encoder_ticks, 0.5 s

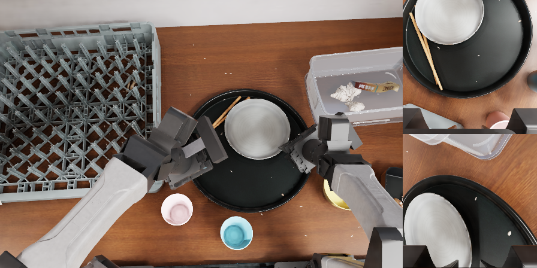R joints -2 83 37 -12 -8 54, 307 -198 54, 53 12 -84, -67 -55 -50, 29. L joints -34 82 65 -51 11 32, 237 71 146, 20 -37 -91, -92 -39 -4, 34. Camera 37 17 902, 36 1 -93, -3 -100 -2
2021,2995,2473,1907,1954,2665,29,1661,2983,2788,1470,2178,2407,34

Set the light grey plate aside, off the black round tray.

2044,3069,2470,1982,1976,2684,29,1722,3127,2868,1611,2164,2283,34
